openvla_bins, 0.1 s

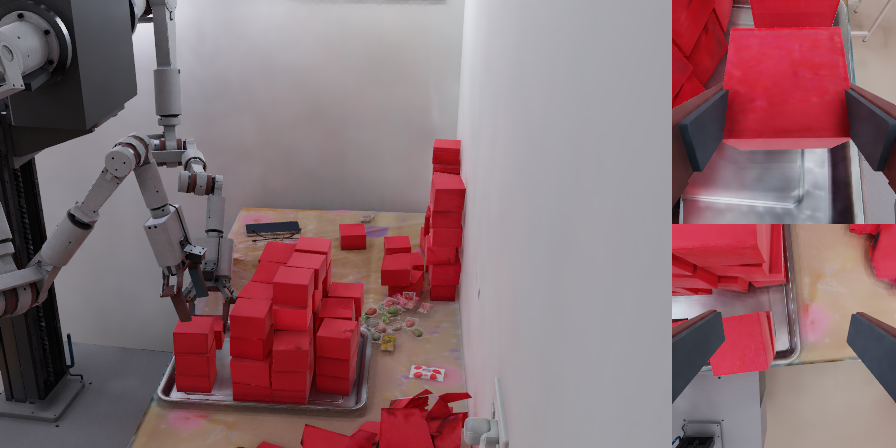R -255 154 1562, 25 90 36, -21 42 -89, 78. L -263 214 1769, -2 94 -34, -100 -2 0, 60. Camera 990, 0 -91 -41

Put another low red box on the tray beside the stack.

128 128 128 128 128 128 255 127 130 126 128 130 128 184
